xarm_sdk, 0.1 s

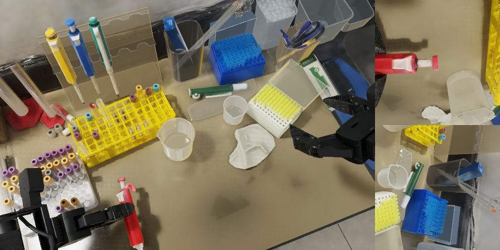R 377 -330 209, 78 23 -57, 28 -96 -1, 95. L 342 71 66, 11 -76 -64, -12 -65 75, 26. Camera 150 2 832, 40 -15 -90, -35 -94 0
right.set_servo_cartesian([376.7, -330.2, 209.0, -179.5, -54.9, 15.8])
right.set_gripper_position(850)
left.set_servo_cartesian([342.0, 71.0, 65.8, 130.4, -9.2, 0.4])
left.set_gripper_position(237)

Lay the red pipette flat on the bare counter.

left.set_servo_cartesian([337.7, 70.0, 39.4, 130.1, -8.8, 0.6])
left.set_gripper_position(108)
